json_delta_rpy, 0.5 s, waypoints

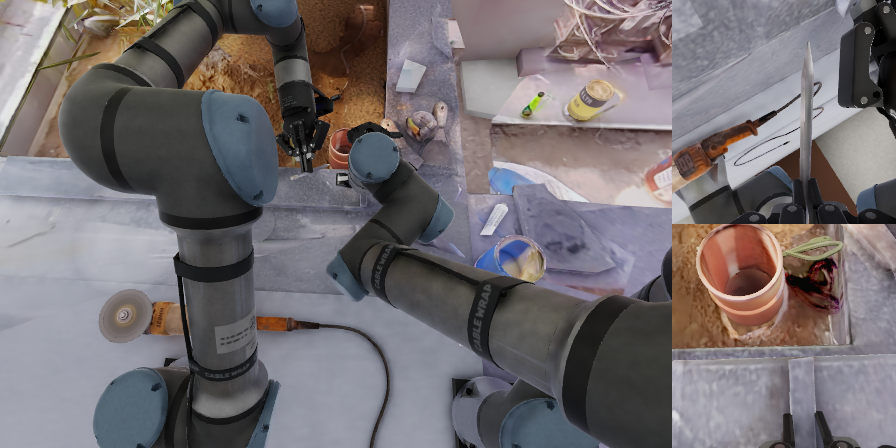R 487 -33 56, 34 0 -94, 2 -100 1, 17. L 461 93 169, -92 -20 -33, 1 -87 50, 6. Camera 101 -3 780, 36 4 -93, 7 -100 -2

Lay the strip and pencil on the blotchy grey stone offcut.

{"right": {"position": {"x": -0.6, "y": -4.2, "z": 29.2}, "rotation": {"roll": 0.0, "pitch": 0.0, "yaw": -0.1}, "grip": 0.00}, "left": {"position": {"x": 0.0, "y": 0.0, "z": 45.8}, "rotation": {"roll": 0.0, "pitch": -0.2, "yaw": 0.0}, "grip": 0.00}}
